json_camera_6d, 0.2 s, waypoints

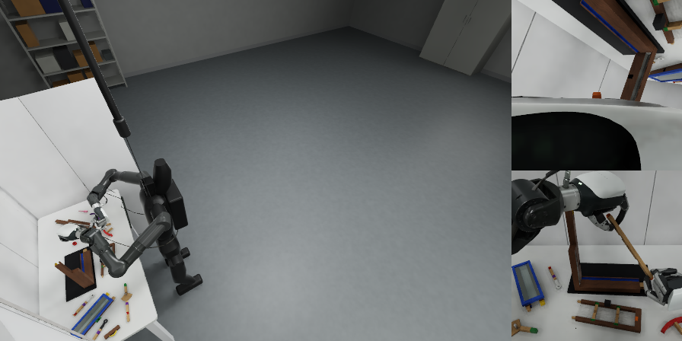R -1087 401 1663, -46 83 -31, 88 48 0, 10, tips -57 138 170, -52 170 164, -41 122 106, -58 127 97, -85 124 93. L -1088 400 1498, -35 65 68, -88 -48 1, 9, tips -6 138 182, -6 167 177, 5 124 115, 24 130 113, 45 130 116. Camera 1692, 0 -70 -72
{"right": {"position": [-1.087, 0.401, 1.663], "rotation": [-0.153, 0.271, 0.950, 0.876, 0.483, 0.003], "gripper": 0.010, "thumb": [-0.057, 0.138, 0.170], "index": [-0.052, 0.170, 0.164], "middle": [-0.041, 0.122, 0.106], "ring": [-0.058, 0.127, 0.097], "little": [-0.085, 0.124, 0.093]}, "left": {"position": [-1.088, 0.400, 1.498], "rotation": [-0.336, 0.589, -0.735, -0.876, -0.482, 0.014], "gripper": 0.009, "thumb": [-0.006, 0.138, 0.182], "index": [-0.006, 0.167, 0.177], "middle": [0.005, 0.124, 0.115], "ring": [0.024, 0.130, 0.113], "little": [0.045, 0.130, 0.116]}}

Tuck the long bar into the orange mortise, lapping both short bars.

{"right": {"position": [-1.087, 0.402, 1.664], "rotation": [-0.148, 0.272, 0.951, 0.875, 0.485, -0.003], "gripper": 0.012, "thumb": [-0.057, 0.138, 0.170], "index": [-0.052, 0.169, 0.164], "middle": [-0.041, 0.122, 0.106], "ring": [-0.058, 0.127, 0.097], "little": [-0.085, 0.124, 0.093]}, "left": {"position": [-1.087, 0.400, 1.498], "rotation": [-0.330, 0.586, -0.740, -0.877, -0.481, 0.010], "gripper": 0.000, "thumb": [-0.006, 0.138, 0.182], "index": [-0.006, 0.167, 0.177], "middle": [0.005, 0.124, 0.115], "ring": [0.024, 0.130, 0.113], "little": [0.045, 0.130, 0.116]}}
